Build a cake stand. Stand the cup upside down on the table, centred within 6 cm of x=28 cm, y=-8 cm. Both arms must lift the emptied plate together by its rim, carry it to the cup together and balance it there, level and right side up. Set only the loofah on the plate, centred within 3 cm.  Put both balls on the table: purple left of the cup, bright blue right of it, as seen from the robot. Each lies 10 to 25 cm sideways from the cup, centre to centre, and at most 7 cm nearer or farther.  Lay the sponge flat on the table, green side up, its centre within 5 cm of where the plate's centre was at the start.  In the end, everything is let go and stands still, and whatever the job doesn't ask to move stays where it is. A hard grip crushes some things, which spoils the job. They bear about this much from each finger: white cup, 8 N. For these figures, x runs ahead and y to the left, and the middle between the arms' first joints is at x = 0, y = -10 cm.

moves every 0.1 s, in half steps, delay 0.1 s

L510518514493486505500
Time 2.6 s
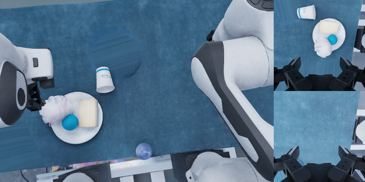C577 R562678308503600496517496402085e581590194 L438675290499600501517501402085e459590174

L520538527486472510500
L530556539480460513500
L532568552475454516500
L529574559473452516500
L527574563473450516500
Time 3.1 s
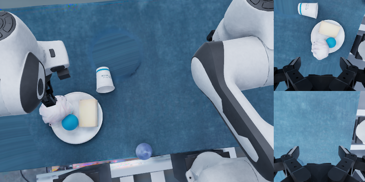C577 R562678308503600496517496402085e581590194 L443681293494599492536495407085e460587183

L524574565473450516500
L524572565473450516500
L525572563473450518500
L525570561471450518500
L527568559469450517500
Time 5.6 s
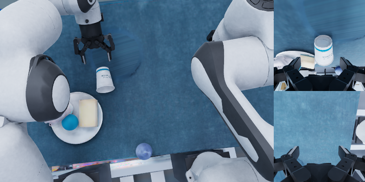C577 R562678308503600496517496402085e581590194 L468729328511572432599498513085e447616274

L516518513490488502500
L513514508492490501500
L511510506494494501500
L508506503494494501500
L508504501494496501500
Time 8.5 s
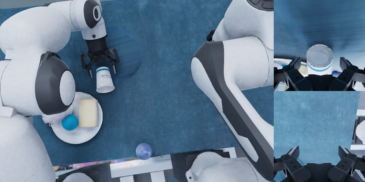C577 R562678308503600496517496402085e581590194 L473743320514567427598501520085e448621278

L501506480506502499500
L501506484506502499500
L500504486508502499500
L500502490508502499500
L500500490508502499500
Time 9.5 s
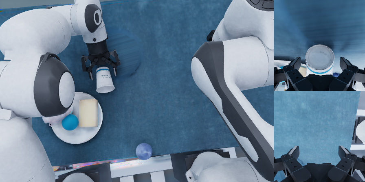C577 R562678308503600496517496402085e581590194 L473744318514569429598501520085e448619276

hold
hold
hold
L502504502
L502504502
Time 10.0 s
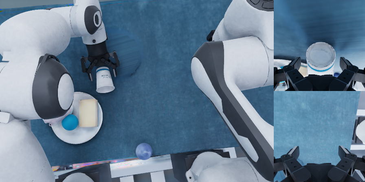C577 R562678308503600496517496402085e581590194 L473744317514570430598500519085e448617275

L502504502
L502502502
L502502502
L500502502
L500502502
L500502502
L500502502
L502502502
L502502502
L502502502
hold
L501502504498500500470
L501502504498500500470
L501500504500500500473
L500500502500500500482
L500498500498500500492
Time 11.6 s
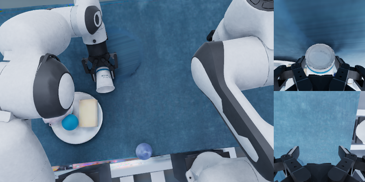C577 R562678308503600496517496402085e581590194 L473744317514570430598500519059e449618276

hold
hold
hold
hold
hold
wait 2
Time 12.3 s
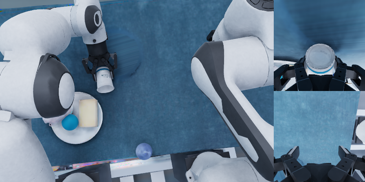C577 R562678308503600496517496402085e581590194 L473745317514569429598500519055e449618276

L500478500
L500460502
L500432502
L498408502
L498420500
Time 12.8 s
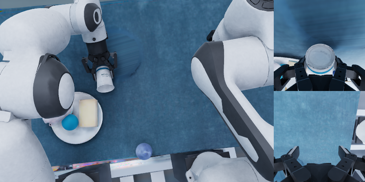C577 R562678308503600496517496402085e581590194 L473742317515568428598500520055e449618276

L496442497
L497468493
L498484490
L500492488
L500494488
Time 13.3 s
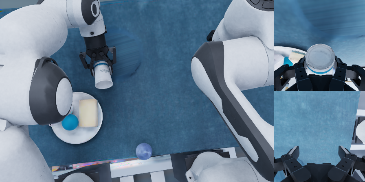C577 R562678308503600496517496402085e581590194 L473733318514569429598500519055e449613272

L499496494
hold
hold
L499502504
L501504504
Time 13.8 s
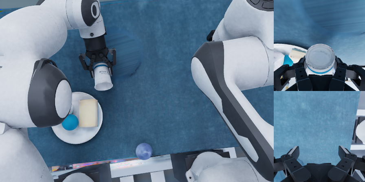C577 R562678308503600496517496402085e581590194 L473732316514568428598500519055e449612271

L501506504
L502504502
L500504502
hold
hold
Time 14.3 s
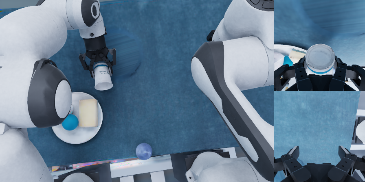C577 R562678308503600496517496402085e581590194 L473732317514569429598500519055e449611271

hold
L504496499509506495500
L509490497516512490500
L509484491520516487500
L506478487521518485500
L504478485521518485500
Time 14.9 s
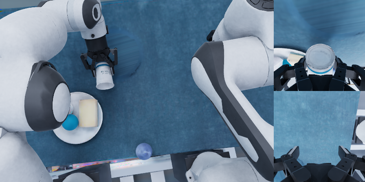C577 R562678308503600496517496402085e581590194 L475732317514573433599495515055e449609269

L504480485521518485500
L506482485521520483500
L507484483523520483500
L509484483523520481500
L509484481525520482500
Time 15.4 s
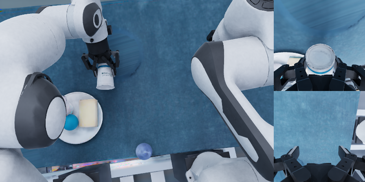C577 R562678308503600496517496402085e581590194 L477730316515580442599485504055e450602262

L511486481525522482500
L511486481525522482500
L513486482527524480500
L513486482527524480500
L513486480529526480500
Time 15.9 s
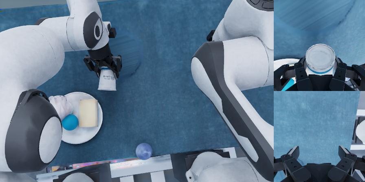C577 R562678308503600496517496402085e581590194 L480728314518587453596474490055e450596254

L513486480529526480500
L516488478532526479500
L518488478532528479500
L518488478534528479500
L520488479534530479500
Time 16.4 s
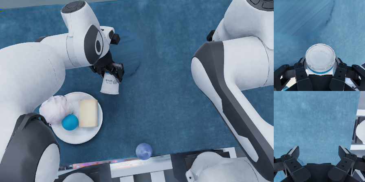C577 R562678308503600496517496402085e581590194 L483728312524591466590466473055e452591245

L520488479534530477500
L522490479536530477500
L522490479538532478500
L524492477538534478500
L526492478540534476500
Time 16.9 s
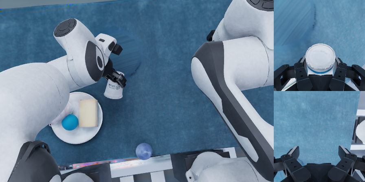C577 R562678308503600496517496402085e581590194 L488727308535592482578461451055e454587236

L528492478540534476500
L527492480540534476500
L529490482540534478500
L531490485540534478500
L532490487540534478500
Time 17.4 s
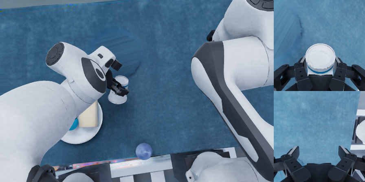C577 R562678308503600496517496402085e581590194 L492727304547588497562464430055e457585230

L534492489538532480500
L536492491536532479500
L538492492533530481500
L540492492534530479500
L544490493532530479500
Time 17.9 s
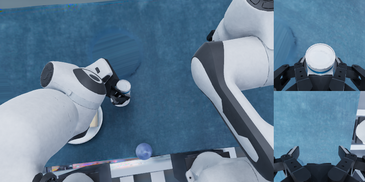C577 R562678308503600496517496402085e581590194 L495728301557582507547475415055e458585228

L546490493530530476500
L543490497528528478500
L541492498526526478500
L538494502524524477500
L536496504524522475500
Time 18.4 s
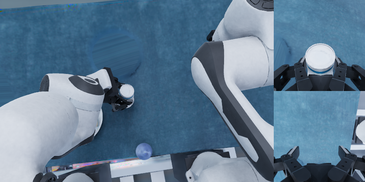C577 R562678308503600496517496402085e581590194 L499729298565575511533486407055e458585228

L533498507522520477500
L531500509522520477500
L531502509522520477500
L533504509524522475500
L528512513520516479500
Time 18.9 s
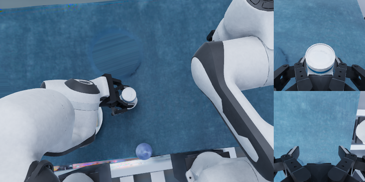C577 R562678308503600496517496402085e581590194 L501730296572568513522494403055e456586232

L526520516515512482500
L523522520510508485500
L525514524508506487500
L524512530506504487500
L521510532508504489500
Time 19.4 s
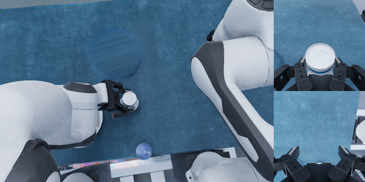C577 R562678308503600496517496402085e581590194 L502734294575565512518498402055e454587237

L521512532508504489500
L519510531507504491500
L519510531507504491500
L517512531507504491500
L517508531507504493500
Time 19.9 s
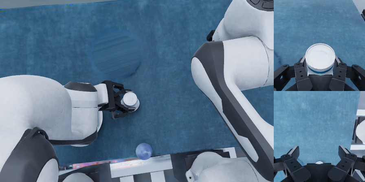C577 R562678308503600496517496402085e581590194 L502736294576564512517498402055e452589241

L517506531507502493500
L515502531507502493500
L515500531507502493500
L515500531507504493500
L515500531507504493500
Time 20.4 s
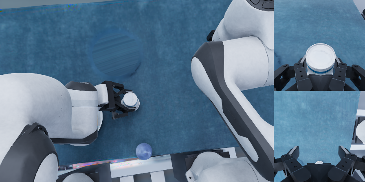C577 R562678308503600496517496402085e581590194 L502737294576564512517498402055e452590243

L514500527505502493500
L514500516503502494500
L511500506
L508498499
L505498497
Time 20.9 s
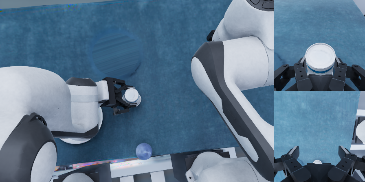C577 R562678308503600496517496402085e581590194 L504738298578561513516500401055e450591246

L503498496
L503498496
L501498496
L500496498
hold
